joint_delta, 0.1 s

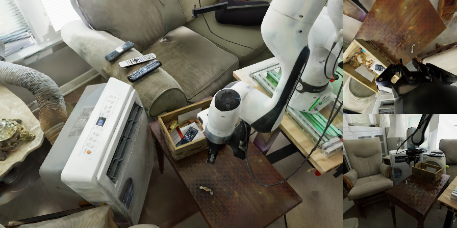R joints 1 22 7 -136 -12 156 61, 491 78 190, -2 -3 -100, 66 75 -3, 42. Camera 806 404 1023, -25 -55 -80, -91 42 0

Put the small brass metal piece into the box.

R530573484547499535564499
